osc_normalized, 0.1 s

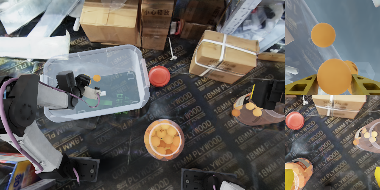R 276 -322 481, 45 -2 -89, -2 -100 1, 94. L 389 322 91, 63 3 -78, -74 33 -59, 38. Camera 142 0 844, 26 3 -96, 10 -100 0

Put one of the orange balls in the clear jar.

[0.000, 0.000, 0.000, 0.000, 0.000, 0.000, -1.00, 0.002, 0.001, 0.002, 0.000, 0.000, 0.000, 0.24]
